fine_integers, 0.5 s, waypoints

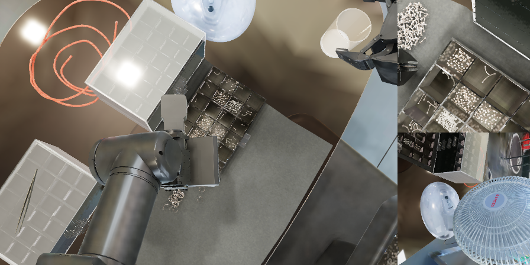R 196 -349 234, 82 10 -56, 14 -99 4, 105. L 306 18 15, 0 0 -100, -82 -57 0, 0. Camera 234 52 976, 9 -13 -99, -84 -55 0
19571,-34882,23398,-27372,-2247,-14558,10460,30574,1791,1456,-27833,14526,84,33

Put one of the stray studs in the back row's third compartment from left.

19610,-34860,23419,-27378,-2244,-14552,10460,30680,1630,4806,-27925,14461,44,0
